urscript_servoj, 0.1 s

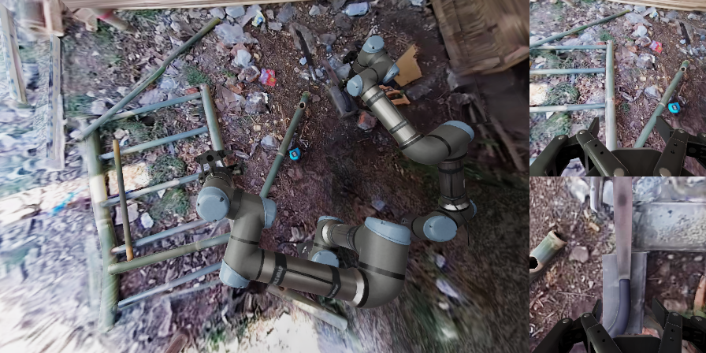R joints -71 -144 -35 -91 90 10, 835 -146 153, -1 0 -100, 14 -99 0, 78. L joints -30 -85 -83 -87 63 56, 476 590 489, 51 -4 -86, -2 -100 3, 87. Camera 255 494 1256, 19 -5 -98, -26 -96 0
servoj([-1.2470, -2.5171, -0.6178, -1.5819, 1.5756, 0.1762]) # right
rq_move(27) # right
servoj([-0.5252, -1.4843, -1.4466, -1.5261, 1.0937, 0.9835]) # left
rq_move(0) # left

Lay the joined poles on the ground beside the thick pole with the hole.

servoj([-0.4212, -1.7332, -1.2243, -1.5428, 1.0472, 1.1017]) # left
